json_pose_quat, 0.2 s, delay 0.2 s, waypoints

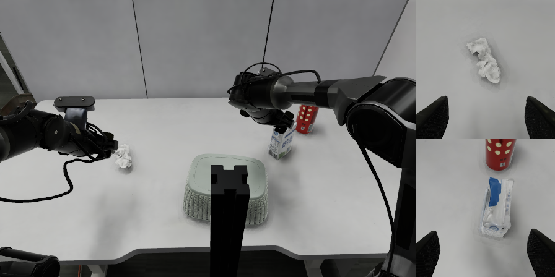R 395 -150 159, 53 -40 -75, -61 -79 -1, 74. L 284 265 166, 59 -7 -81, -10 -99 0, 65. Camera -193 8 657, 72 0 -70, 1 -100 0
{"right": {"position": [0.395, -0.150, 0.159], "rotation": [0.112, 0.884, -0.304, 0.336], "gripper": 0.074}, "left": {"position": [0.284, 0.265, 0.166], "rotation": [0.019, 0.949, -0.048, 0.311], "gripper": 0.065}}

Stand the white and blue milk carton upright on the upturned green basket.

{"right": {"position": [0.393, -0.155, 0.161], "rotation": [0.121, 0.879, -0.313, 0.339], "gripper": 0.075}, "left": {"position": [0.247, 0.274, 0.183], "rotation": [0.025, 0.934, -0.063, 0.350]}}
